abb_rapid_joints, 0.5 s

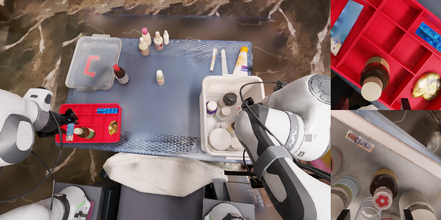R joints -20 -17 16 -150 7 135 45, 416 -380 194, 1 0 -100, -82 -57 -1, 55. L joints 29 -39 -36 -162 -27 126 -27, 329 322 198, 0 -1 -100, 67 -74 1, 55. Camera 264 -94 862, 24 6 -97, 9 -100 -4
T_ROB_R: MoveAbsJ [-19.9,-16.7,16.3,-150.2,7.0,134.8,45.0], vmax, fine, tool0;
T_ROB_R: g_MoveTo 55.3;
T_ROB_L: MoveAbsJ [28.8,-38.6,-35.5,-162.2,-27.3,125.6,-26.5], vmax, fine, tool0;
T_ROB_L: g_MoveTo 54.8;

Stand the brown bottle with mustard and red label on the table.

T_ROB_R: MoveAbsJ [-21.5,-15.5,18.1,-150.3,6.9,135.2,45.4], vmax, fine, tool0;
T_ROB_R: g_MoveTo 54.9;
T_ROB_L: MoveAbsJ [28.9,-40.2,-36.5,-163.7,-28.3,125.7,-27.5], vmax, fine, tool0;
T_ROB_L: g_MoveTo 55.5;
